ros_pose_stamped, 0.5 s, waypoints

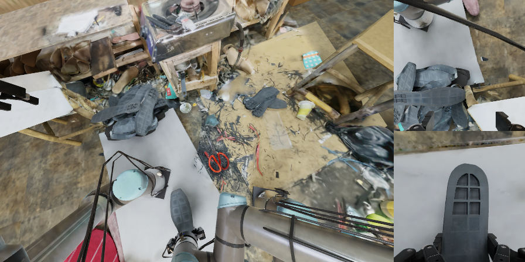R -158 63 141, -8 14 -99, -46 87 17, 65. L 190 608 504, 16 6 -98, -34 94 0, 88. Camera 73 -4 802, 33 15 -93, 18 -98 -9
right_pose: {position: {x: -0.1577, y: 0.0629, z: 0.1408}, orientation: {x: 0.238, y: -0.968, z: -0.081, w: 0.023}}
right_gripper: {position: 0.0652}
left_pose: {position: {x: 0.1902, y: 0.6082, z: 0.5037}, orientation: {x: -0.174, y: 0.981, z: 0.013, w: 0.087}}
left_gripper: {position: 0.0876}

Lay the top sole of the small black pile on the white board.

right_pose: {position: {x: -0.2476, y: 0.1711, z: 0.1086}, orientation: {x: 0.284, y: -0.956, z: -0.073, w: 0.021}}
right_gripper: {position: 0.0244}
left_pose: {position: {x: 0.1903, y: 0.6082, z: 0.5037}, orientation: {x: -0.175, y: 0.981, z: 0.013, w: 0.088}}
